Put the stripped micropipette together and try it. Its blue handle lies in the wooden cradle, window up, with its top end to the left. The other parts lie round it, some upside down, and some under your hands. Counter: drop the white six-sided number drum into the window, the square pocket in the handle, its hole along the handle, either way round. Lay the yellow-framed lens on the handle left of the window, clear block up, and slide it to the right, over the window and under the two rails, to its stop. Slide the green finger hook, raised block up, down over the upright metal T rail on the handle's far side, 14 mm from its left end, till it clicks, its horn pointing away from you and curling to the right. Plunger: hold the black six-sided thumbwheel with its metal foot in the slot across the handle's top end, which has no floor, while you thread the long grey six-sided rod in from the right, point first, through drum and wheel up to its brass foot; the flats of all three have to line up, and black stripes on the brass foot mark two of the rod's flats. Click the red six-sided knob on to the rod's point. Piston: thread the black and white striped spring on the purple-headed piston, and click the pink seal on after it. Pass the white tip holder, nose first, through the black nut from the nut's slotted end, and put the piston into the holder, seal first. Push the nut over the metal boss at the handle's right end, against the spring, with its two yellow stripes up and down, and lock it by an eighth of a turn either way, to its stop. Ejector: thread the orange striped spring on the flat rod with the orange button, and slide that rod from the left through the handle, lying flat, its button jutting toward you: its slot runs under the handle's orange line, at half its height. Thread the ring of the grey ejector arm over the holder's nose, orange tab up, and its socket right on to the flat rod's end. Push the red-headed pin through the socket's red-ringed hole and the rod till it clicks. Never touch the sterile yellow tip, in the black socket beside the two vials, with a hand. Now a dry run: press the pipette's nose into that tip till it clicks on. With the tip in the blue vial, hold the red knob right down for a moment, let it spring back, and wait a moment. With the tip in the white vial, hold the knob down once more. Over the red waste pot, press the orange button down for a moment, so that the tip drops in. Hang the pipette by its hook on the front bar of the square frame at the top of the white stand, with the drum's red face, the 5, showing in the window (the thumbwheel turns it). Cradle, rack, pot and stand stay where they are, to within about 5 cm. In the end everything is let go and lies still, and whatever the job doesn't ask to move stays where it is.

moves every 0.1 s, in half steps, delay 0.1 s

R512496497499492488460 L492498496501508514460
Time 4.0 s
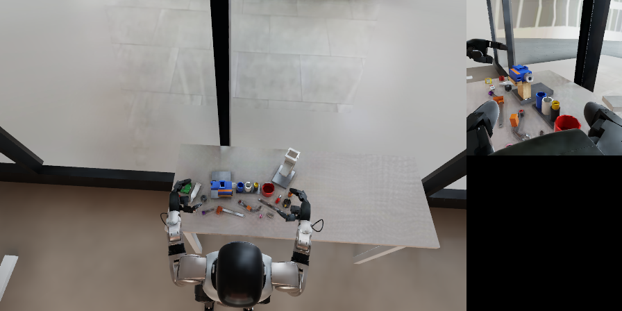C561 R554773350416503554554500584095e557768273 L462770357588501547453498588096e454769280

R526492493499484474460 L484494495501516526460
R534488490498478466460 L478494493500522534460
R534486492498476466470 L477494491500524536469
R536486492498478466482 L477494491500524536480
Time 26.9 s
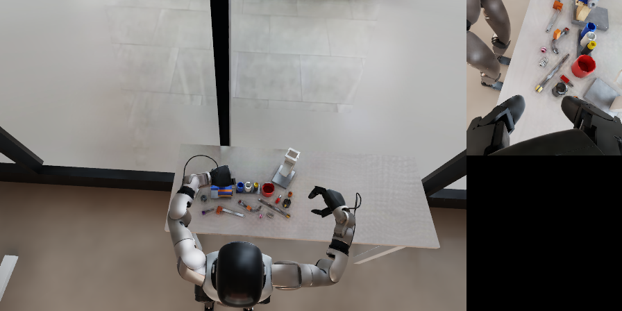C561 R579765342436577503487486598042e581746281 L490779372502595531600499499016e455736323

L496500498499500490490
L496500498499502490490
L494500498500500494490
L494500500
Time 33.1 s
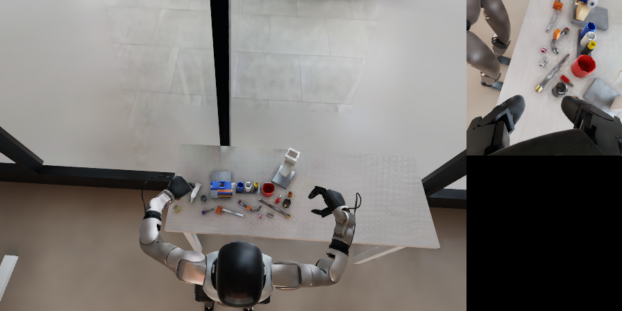C561 R579765342436577503488486598042e581746281 L444789361493598517579495561029e433741303

L451540479496472496500
L459540478496474496500
L465540478496478496500
L471532482498482496500
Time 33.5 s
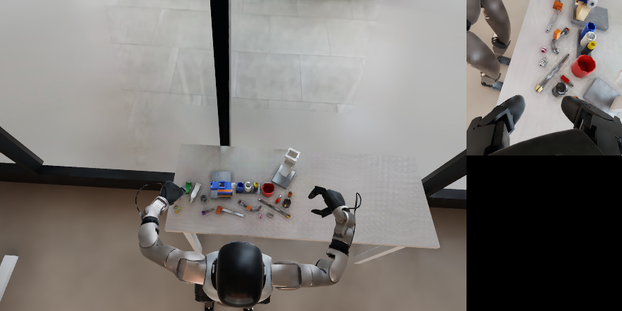C561 R579765342436577503488486598042e581746281 L438795358492599514570496571029e433743301

L479524485498486498500
L489524485496488498500
L495524484496490498500
L497524484496492498500
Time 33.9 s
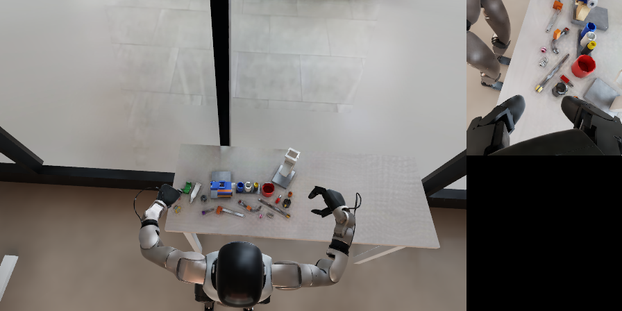C561 R579765342436577503488486598042e581746281 L435799356492599512564496577029e433745300

L499522486498492498500
L499522486498492498500
L499522486498492498500
L499520486496494498500
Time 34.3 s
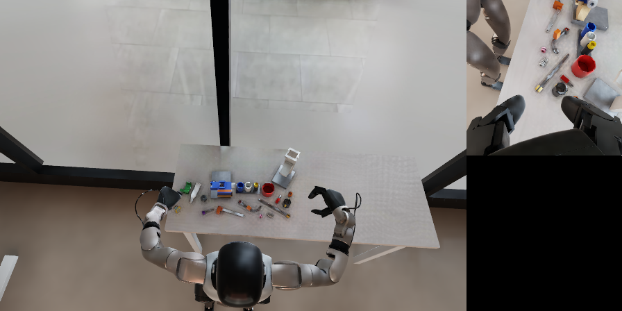C561 R579765342436577503488486598042e581746281 L435802355492599512561496579029e433746299

L499514488
L499510488
L497508488
L497508490
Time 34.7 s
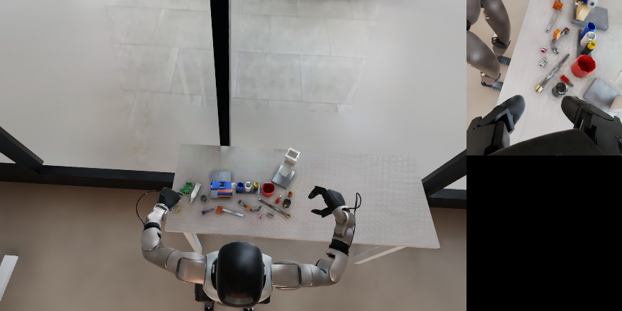C561 R579765342436577503488486598042e581746281 L435803355492599511559496580029e434747298

L499508490
L497508490
L500506492
L500502496
hold
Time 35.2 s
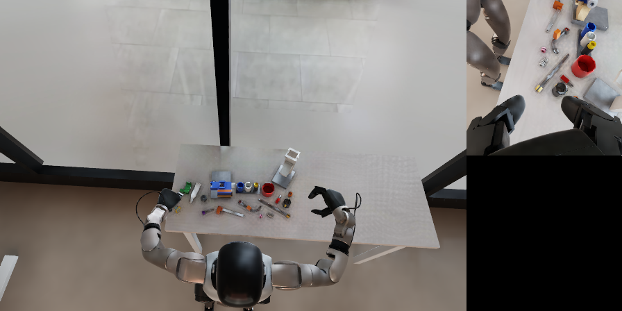C561 R579765342436577503488486598042e581746281 L435804354492599510559497581029e434747298

hold
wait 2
L502508498
L506514496
L506518496
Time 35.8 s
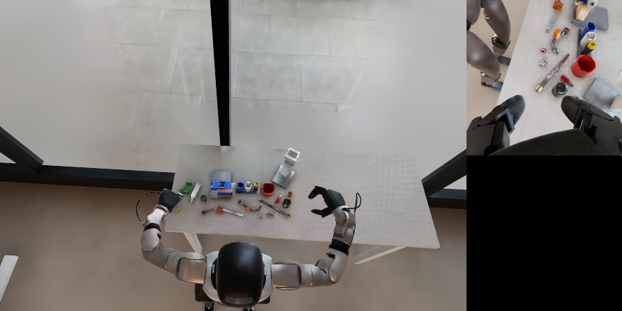C561 R579765342436577503488486598042e581746281 L435804354493599510559496581029e434748298

L504516496
L504516496
L504516494
L502516494
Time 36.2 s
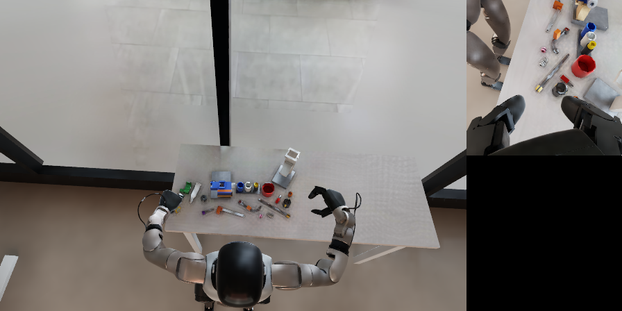C561 R579765342436577503488486598042e581746281 L436806353493599510559496581029e435749298

L502514494
L502512496
L502508498500500502475
L500506496500500502475
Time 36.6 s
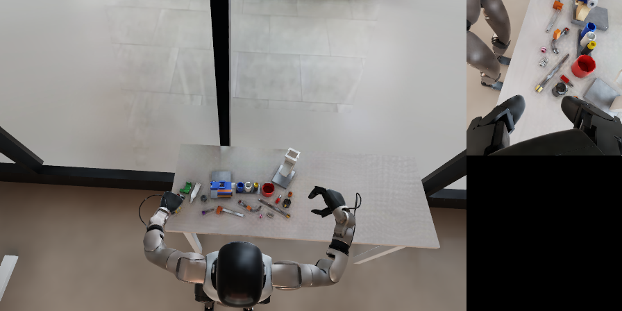C561 R579765342436577503488486598042e581746281 L437808353493599510559496581026e435750298

L500504498500500502484
L502504498500502502493
L502504498498502502493
L502504498498502502493
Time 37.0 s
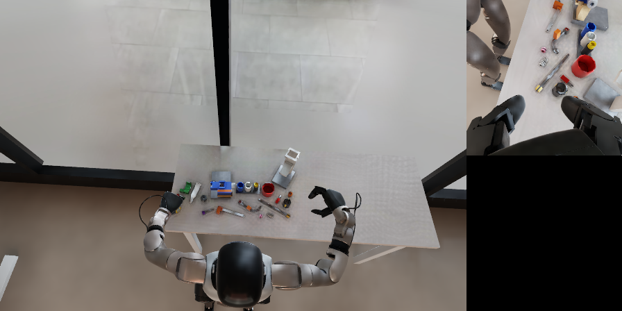C561 R579765342436577503488486598042e581746281 L437808353493599511558495581018e435750297

L502504498
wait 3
L502494498509502512490
L502484496519504521490
L508478494526506529490
L510474495530504530490
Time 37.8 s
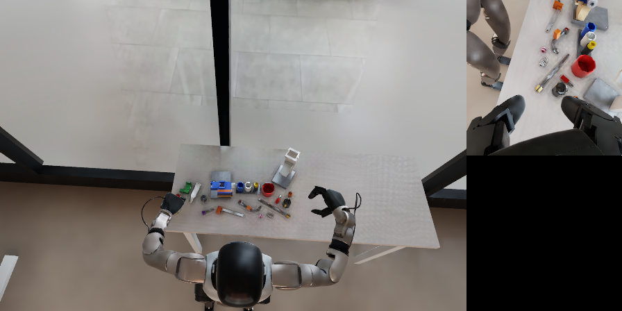C561 R579765342436577503488486598042e581746281 L437808351485598516560496580018e434750294

L514472497534504532490
L514470499536506532490
L514472499536506534490
L516476497534506534490
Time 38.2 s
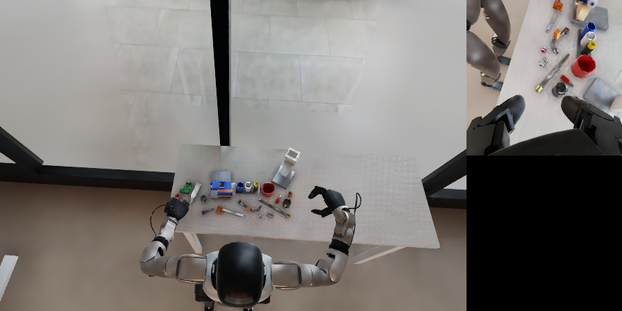C561 R579765342436577503488486598042e581746281 L439806349468589532563495577018e433751288

L518480493534506532490
L518482491534508534490
L517486489534508534490
L517486489532508534490
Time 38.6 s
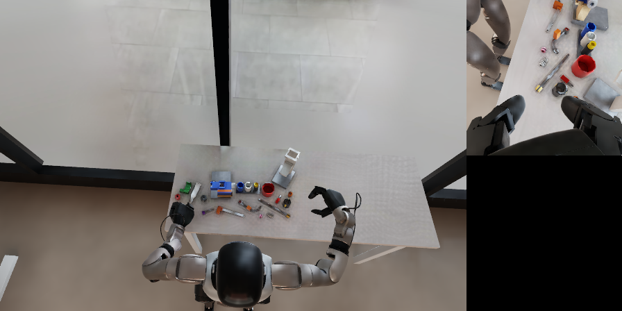C561 R579765342436577503488486598042e581746281 L443805347454575548567494574018e435755284

L515490487532506534490
L515490485532506534490
L515496483532508534490
L513498483528508535490
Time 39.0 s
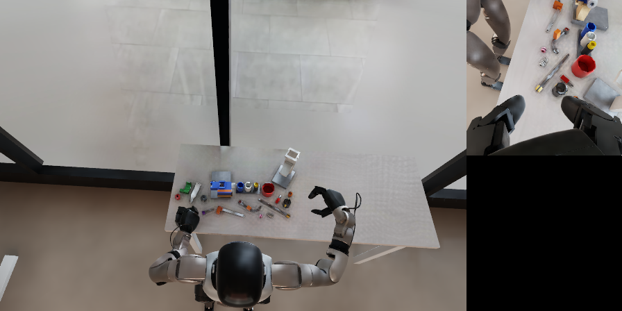C561 R579765342436577503488486598042e581746281 L446804345443555561570494571018e440760282

L509498487519506525490
L506502492517506521490
L506508494517506521490e533518516
L504514494519506523490e547524519
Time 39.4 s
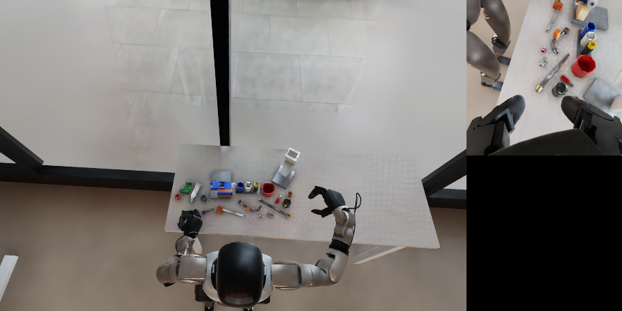C561 R579765342436577503488486598042e581746281 L449805343438536570573495568018e446765282

L496508492513504517490
L491508490505502510490
L494506494
L500508496
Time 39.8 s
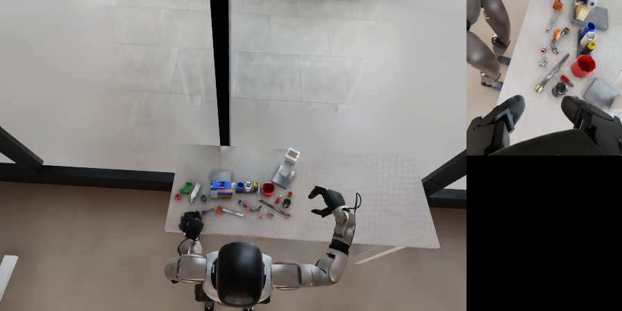C561 R579765342436577503488486598042e581746281 L448807343437528572574496567018e451768284

L500506498
hold
hold
hold
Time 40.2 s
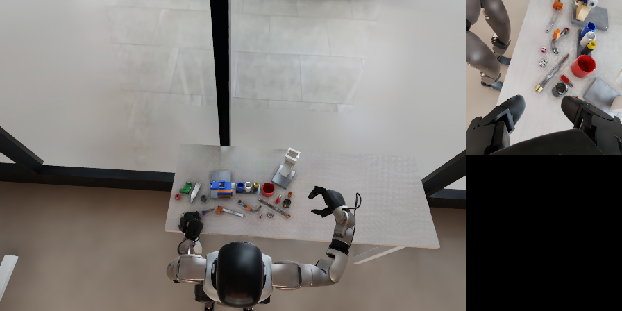C561 R579765342436577503488486598042e581746281 L448807343436527572574496567018e453768285

L504502498
L504502498
hold
hold
hold
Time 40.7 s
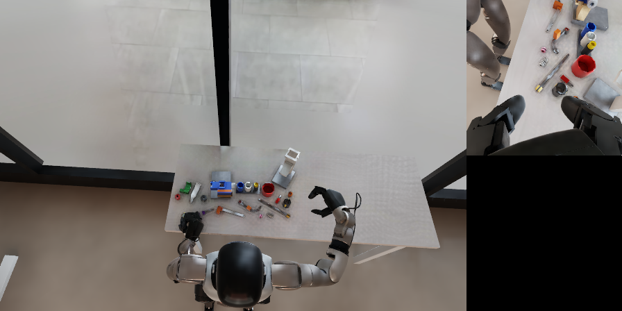C561 R579765342436577503488486598042e581746281 L448807343437527573575496566018e453768285

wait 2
L500502500498500500515
L500500500498500500515
L500500500500500500511
L498500500500500500507
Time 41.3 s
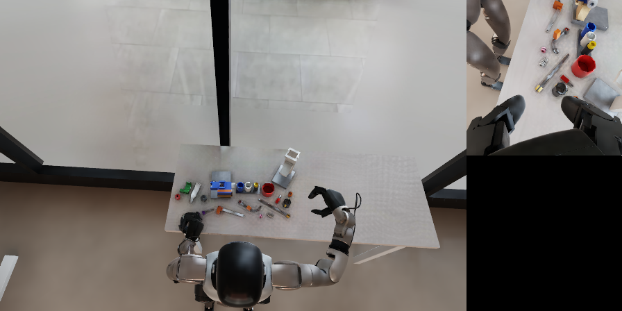C561 R579765342436577503488486598042e581746281 L448808343437528572575496567020e452768285

L498500500500500502506
L498500500500498500506
L498500500500498500505
L504492496500500500505
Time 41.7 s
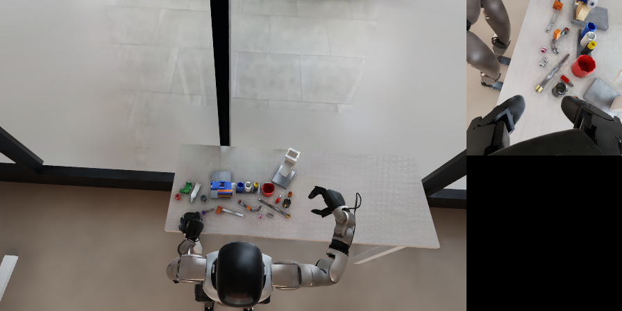C561 R579765342436577503488486598042e581746281 L448808342437528572574496567021e452768284

L509486489500500500505
L523474483502504500505
L531468476502502498505
L529472482491504486512
